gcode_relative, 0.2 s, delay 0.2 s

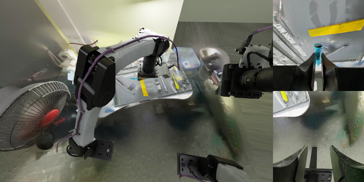R 268 -269 183, 48 1 -88, 4 -100 1, 45. L 373 67 56, 0 9 -100, -99 -11 -1, 11. Camera 54 -2 564, 42 13 -90, 15 -99 -8

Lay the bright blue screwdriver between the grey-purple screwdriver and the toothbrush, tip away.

T1 G91 G1 X0.0 Y0.0 Z0.0 A0.0 B0.0 C0.0 S44.8
T2 G91 G1 X-3.1 Y-31.3 Z1.9 A0.0 B-1.0 C-14.3 S0.0
